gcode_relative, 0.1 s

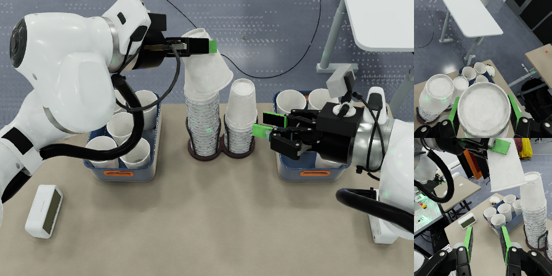R 427 -102 452, 44 86 -26, 79 -51 -34, 44. L 580 15 500, 50 -70 -50, -50 -71 50, 68. Camera 0 -4 1058, 55 1 -83, 0 -100 -2

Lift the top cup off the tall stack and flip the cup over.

T1 G91 G1 X0.0 Y0.0 Z0.0 A0.0 B0.0 C0.0 S44.1
T2 G91 G1 X-7.5 Y-0.3 Z-7.1 A-4.2 B5.1 C1.8 S68.5
